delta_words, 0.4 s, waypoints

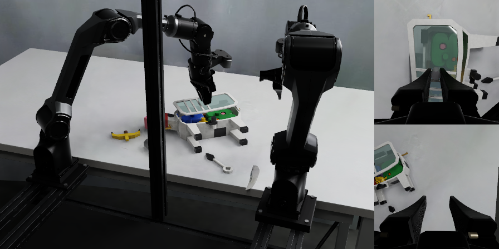R 266 557 1161, 7 88 47, 99 0 -15, 44. L 53 644 1316, 19 98 8, 36 1 -93, 16. Camera 740, 0 49 87, 100 0 0

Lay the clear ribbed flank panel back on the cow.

R right 0 close 1 L right 7 up 1 near 21 cw 3 close 16
